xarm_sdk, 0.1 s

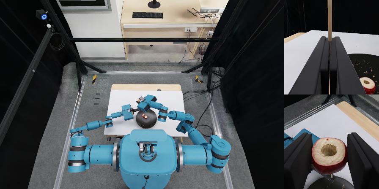R 447 66 300, 50 62 -61, 78 -63 0, 29. L 447 70 110, 27 -96 -1, -96 -27 -1, 1. Camera -99 18 1387, 49 2 -87, 1 -100 -1
right.set_servo_cartesian([447.2, 65.7, 300.0, -179.7, -52.3, 50.8])
right.set_gripper_position(343)
left.set_servo_cartesian([447.3, 70.3, 110.4, -131.0, -89.6, -123.4])
left.set_gripper_position(9)

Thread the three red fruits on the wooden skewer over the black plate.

right.set_servo_cartesian([448.4, 66.6, 298.5, -179.9, -52.3, 50.7])
right.set_gripper_position(326)
left.set_servo_cartesian([451.0, 71.8, 112.9, -94.2, -89.6, -159.8])
left.set_gripper_position(0)
